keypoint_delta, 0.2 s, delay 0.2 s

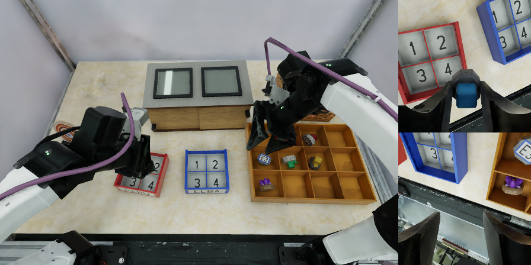R 147 537 267, -43 90 1, 90 43 -3, 52. L -153 558 228, 37 80 47, 91 -22 -35, 34. Camera 709, -2 87 50, 100 2 0

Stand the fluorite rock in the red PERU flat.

R542537493546528545566496554 L497520507427536498441511483
